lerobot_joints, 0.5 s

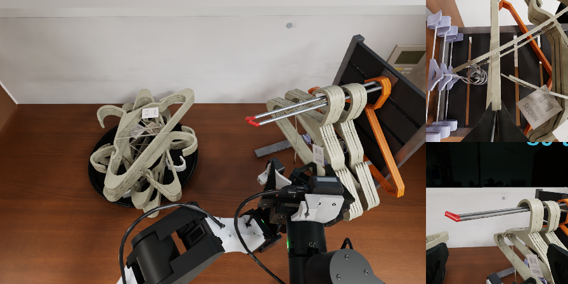R joints 55 37 30 22 58 -12, 244 -152 364, 99 -6 14, -6 -100 0, 95. L joints -60 132 80 50 -26 -89, 373 -253 166, 82 -57 -4, 2 -4 100, 4. Camera -7 -7 779, 60 2 -80, 1 -100 -1
{"right_j1.pos": 55.5, "right_j2.pos": 37.4, "right_j3.pos": 30.0, "right_j4.pos": 22.2, "right_j5.pos": 57.8, "right_j6.pos": -12.4, "right_grip.pos": 100, "left_j1.pos": -60.1, "left_j2.pos": 131.7, "left_j3.pos": 79.9, "left_j4.pos": 49.8, "left_j5.pos": -25.5, "left_j6.pos": -89.0, "left_grip.pos": 4}

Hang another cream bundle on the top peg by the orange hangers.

{"right_j1.pos": 55.5, "right_j2.pos": 37.4, "right_j3.pos": 30.0, "right_j4.pos": 22.2, "right_j5.pos": 57.8, "right_j6.pos": -12.4, "right_grip.pos": 100, "left_j1.pos": -61.4, "left_j2.pos": 140.8, "left_j3.pos": 94.9, "left_j4.pos": 45.1, "left_j5.pos": -27.3, "left_j6.pos": -89.6, "left_grip.pos": 0}
